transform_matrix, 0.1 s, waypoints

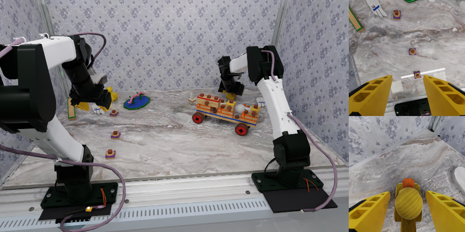R 606 -330 37, 56 -42 -71, -59 -81 0, 69. L 234 290 166, 36 -9 -93, -21 -98 1, 59. Camera -441 78 510, 86 -8 -50, -9 -100 0
right matrix: 0.576 -0.591 0.565 0.606 -0.418 -0.806 -0.418 -0.330 0.703 0.004 -0.712 0.037; gripper: 0.069
left matrix: 0.908 -0.210 0.363 0.234 -0.191 -0.978 -0.087 0.290 0.373 0.009 -0.928 0.166; gripper: 0.059

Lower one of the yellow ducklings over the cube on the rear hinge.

right matrix: 0.577 -0.587 0.569 0.607 -0.419 -0.810 -0.410 -0.329 0.701 -0.002 -0.713 0.040; gripper: 0.070
left matrix: 0.907 -0.211 0.365 0.234 -0.193 -0.978 -0.084 0.290 0.374 0.005 -0.927 0.166
